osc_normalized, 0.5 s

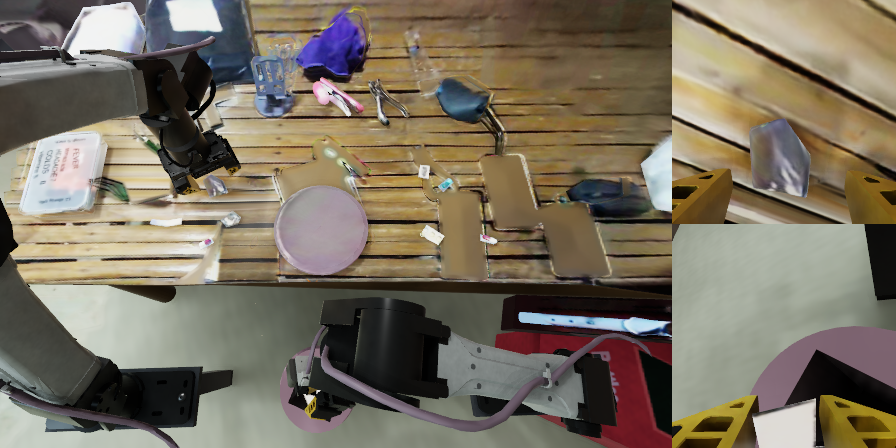R -28 50 314, -45 69 -57, 86 18 -47, 29. L 364 220 501, 4 -1 -100, 46 -89 2, 58. Camera 49 1 1037, 37 -2 -93, -3 -100 1

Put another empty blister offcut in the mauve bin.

[-0.004, 0.001, -0.014, 0.002, 0.001, 0.009, -0.04, -0.003, 0.001, 0.001, 0.001, -0.004, 0.000, -0.14]
